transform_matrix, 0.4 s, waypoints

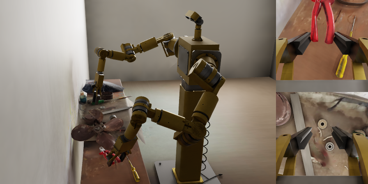R 627 -248 74, 20 7 -98, 31 -95 0, 51. L 503 558 77, 27 -46 -85, -87 -49 -1, 56. Camera 522 1772 886, -10 -93 -34, -99 11 0
right matrix: 0.928 0.312 0.203 0.627 0.304 -0.950 0.067 -0.248 0.214 -0.001 -0.977 0.074; gripper: 0.051
left matrix: 0.406 -0.874 0.266 0.503 -0.744 -0.485 -0.460 0.558 0.531 -0.011 -0.847 0.077; gripper: 0.056

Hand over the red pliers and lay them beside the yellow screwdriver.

right matrix: 0.927 0.316 0.204 0.627 0.308 -0.949 0.067 -0.247 0.214 0.000 -0.977 0.074; gripper: 0.052
left matrix: 0.419 -0.868 0.267 0.500 -0.739 -0.497 -0.454 0.557 0.527 -0.007 -0.850 0.057; gripper: 0.015
